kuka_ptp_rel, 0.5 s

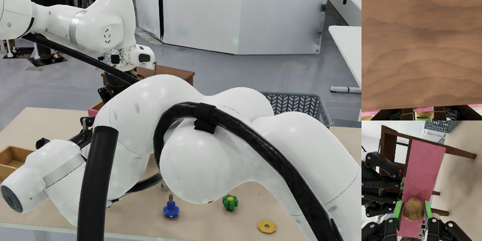R joints 67 45 0 -83 -91 94 -150, 522 152 141, 93 -36 0, -7 -17 -98, 33. L joints -23 14 -3 -99 3 114 -6, 570 135 145, 1 0 -100, -36 -93 0, 21. Camera -410 -157 671, 88 12 -46, 13 -99 0

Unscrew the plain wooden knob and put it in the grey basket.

R: PTP_REL {A1 0.82, A2 0.05, A3 -0.16, A4 0.18, A5 0.68, A6 -0.40, A7 -4.66}
R: GRIP(0.0)
L: GRIP(0.0)
